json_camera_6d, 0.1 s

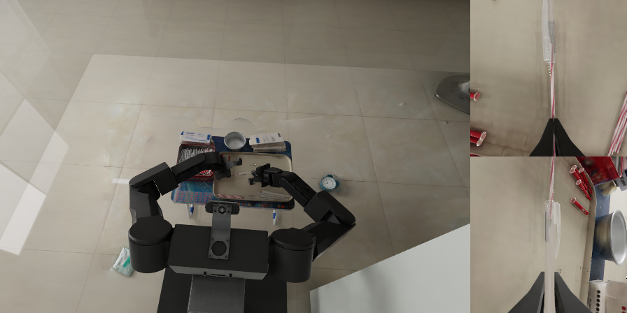R 93 80 1364, -61 -10 79, -14 -96 -24, 8. L -37 92 1344, 33 44 84, 18 84 -51, 1. Camera 1248, 1 -52 -85
{"right": {"position": [0.093, 0.080, 1.364], "rotation": [-0.782, 0.257, -0.567, -0.144, -0.961, -0.237], "gripper": 0.008}, "left": {"position": [-0.037, 0.092, 1.344], "rotation": [0.927, -0.319, -0.195, 0.181, 0.840, -0.512], "gripper": 0.001}}

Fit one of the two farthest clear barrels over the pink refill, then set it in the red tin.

{"right": {"position": [0.074, 0.082, 1.362], "rotation": [-0.780, 0.248, -0.574, -0.129, -0.962, -0.240], "gripper": 0.002}, "left": {"position": [-0.039, 0.092, 1.345], "rotation": [0.929, -0.316, -0.194, 0.179, 0.840, -0.512], "gripper": 0.000}}
